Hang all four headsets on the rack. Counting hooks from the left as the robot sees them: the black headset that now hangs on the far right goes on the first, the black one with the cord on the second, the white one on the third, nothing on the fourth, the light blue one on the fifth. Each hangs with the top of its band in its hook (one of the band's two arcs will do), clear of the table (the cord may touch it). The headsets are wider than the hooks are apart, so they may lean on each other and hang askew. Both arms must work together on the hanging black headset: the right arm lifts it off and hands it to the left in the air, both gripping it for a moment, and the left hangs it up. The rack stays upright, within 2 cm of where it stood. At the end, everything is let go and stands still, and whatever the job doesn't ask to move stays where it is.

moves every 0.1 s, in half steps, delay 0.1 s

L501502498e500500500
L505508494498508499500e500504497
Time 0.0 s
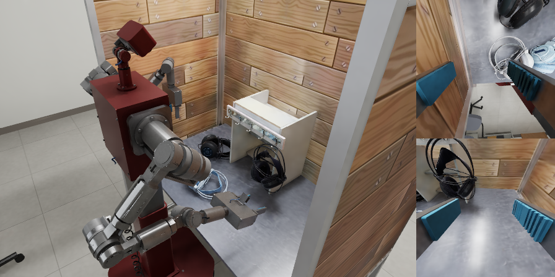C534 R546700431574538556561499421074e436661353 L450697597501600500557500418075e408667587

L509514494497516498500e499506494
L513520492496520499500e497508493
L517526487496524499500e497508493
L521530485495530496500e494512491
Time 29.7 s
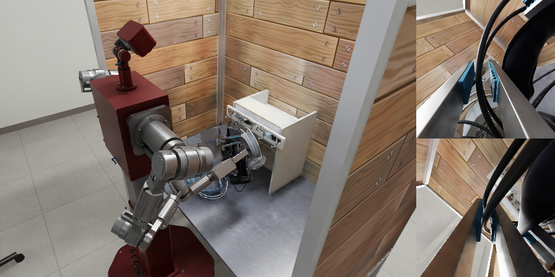C534 R539673476580470552480569569008e450683380 L536675502594468488516571431009e401689522

L500498500498500499492
L500500500498500499492
L500500500499500502492
hold
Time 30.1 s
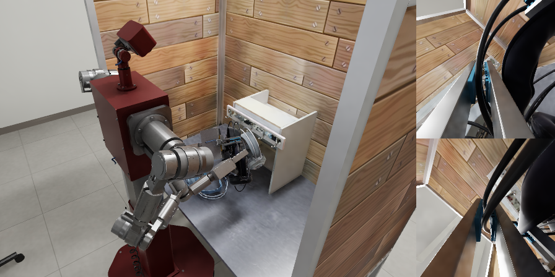C534 R539673476580470552481570569008e450683380 L536674502594468488516571431009e401689523

hold
hold
hold
R500500500500500500520
R500500500500500500520
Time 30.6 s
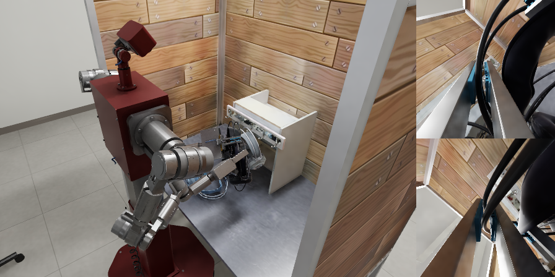C534 R539673476580470552480569569013e450683380 L536674502594468488515571431009e401689523

R500500500500500500510
hold
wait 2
R489504492
R478510486
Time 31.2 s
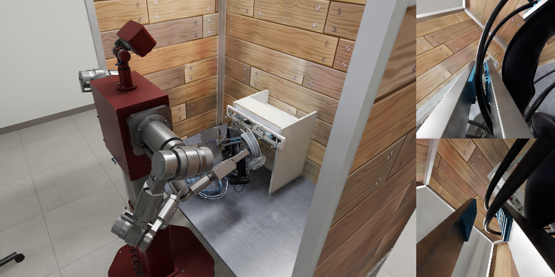C534 R539672476580470552481569570027e449682379 L536675502594469488515571431009e401689523

R462516475
R449520465 Le504502515
R456518473e503490465 Le504502518
R468514479e509496474
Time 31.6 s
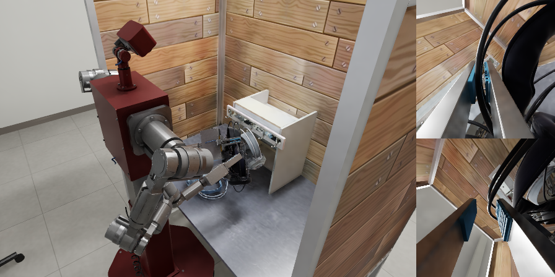C534 R530675470580469552481569570027e448680373 L536675502594469488515571431009e400690524

R481510486 L493508507498502506492
R487506493 L488518513496502512492
R495502496 L472538529491500526492
L458554541486502539492
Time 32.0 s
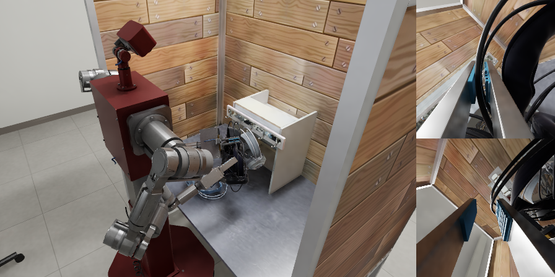C534 R527677468580469552481569570027e448679370 L534677505596475488509570429008e397690523

L452568549483506547492
L450560562483506547492
L451550571483508547492
Re512506497 L453538579482510546492
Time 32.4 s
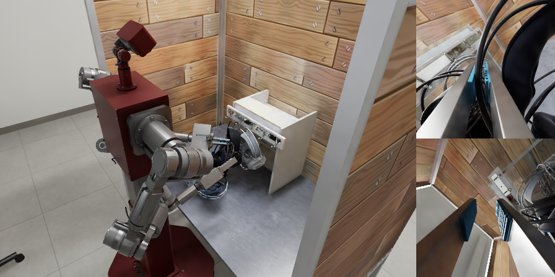C534 R527677468580470552481569570027e448679370 L523690517599507485483560421008e386690514

Re514506498 L462514583485514538492e524524594
L472494586489516529492e527530650
L483474589497516518492
L490456589497516510492
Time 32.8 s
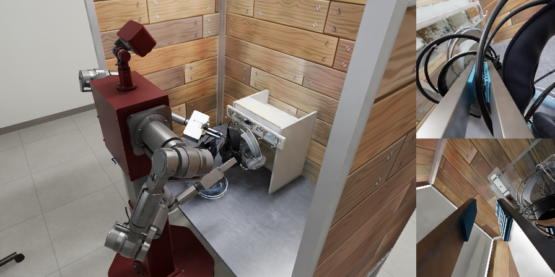C534 R526677468580470552481569569027e450680369 L516691535591530473461544419008e391692532

L497444589503514500492e522480647
L504434590509512491492e513470633
L506440581518506486492
L506444574522500479492
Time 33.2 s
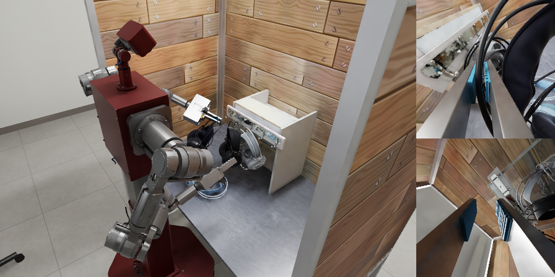C534 R526677468580470552481569569027e450680369 L515679553589530465455549425008e395689559

L501464560527492480492
L498480550531484478492
Re511506498 L492502541532480479492
Re511506498 L486518529532476483492
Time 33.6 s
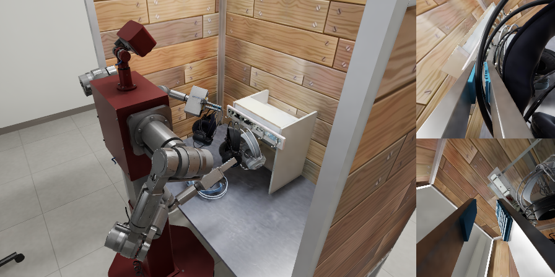C534 R526677468580470552481569569027e450680369 L515672567596519481473574438008e391689560

L487522518523480489492
L490520510514486495492
L495510506510492497492
L496508502507496497492
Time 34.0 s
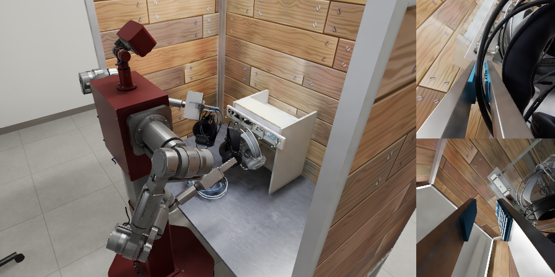C534 R526677468580470552481569569027e451680369 L513675570599516494483582445008e386692550

L499504502
hold
hold
hold
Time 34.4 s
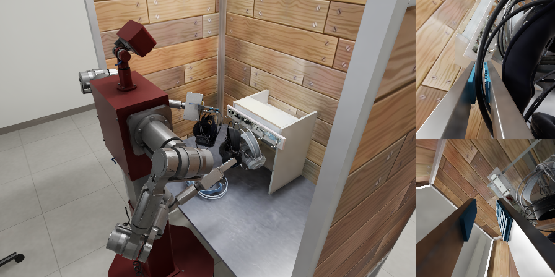C534 R526677468580470552481569569027e451680369 L513676570599515495485583447008e386693548

L511502508498498503492
L522506518
L528504523500500503492
L532504523
L526504519500500497492
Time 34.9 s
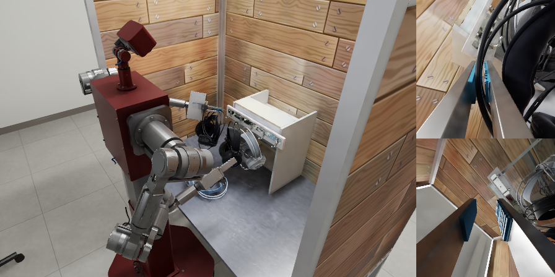C534 R526677468580470552481569569027e451680369 L518677573598517495483582446008e390692551

L518506513499500494492
L510510507500502493492
L504510501500502490492
L502510501499502492492
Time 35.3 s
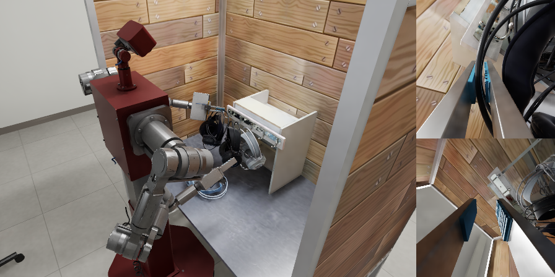C534 R526677468580470552481569569027e451680369 L522679576599512495487583446008e390691555

L502508501499502494492
L500504500
hold
hold
